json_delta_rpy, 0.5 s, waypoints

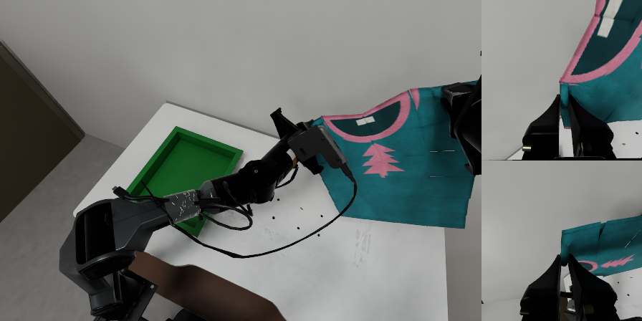R 435 -181 559, 92 23 -33, -18 -50 -85, 12. L 478 -15 369, 94 -24 -24, -33 -79 -51, 12. Camera 84 0 788, 49 21 -84, 38 -92 0

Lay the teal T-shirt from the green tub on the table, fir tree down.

{"right": {"position": {"x": 22.5, "y": -3.6, "z": -17.6}, "rotation": {"roll": 13.2, "pitch": 3.2, "yaw": -1.7}, "grip": 0.00}, "left": {"position": {"x": 10.1, "y": 29.8, "z": 44.0}, "rotation": {"roll": 14.8, "pitch": -7.5, "yaw": 2.5}, "grip": 0.00}}
